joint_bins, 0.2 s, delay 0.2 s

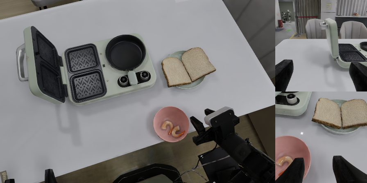R joints 22 41 -13 -28 16 35, 219 -244 126, 76 13 -63, 17 -99 0, 40. L joints -1 -2 3 6 5 -6, 184 284 193, 100 -5 -4, -5 -100 -2, 83. Camera 139 1 760, 33 -10 -94, -28 -96 0

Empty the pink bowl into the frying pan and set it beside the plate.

115 157 129 123 95 125 122 128 128 128 128 128 128 255
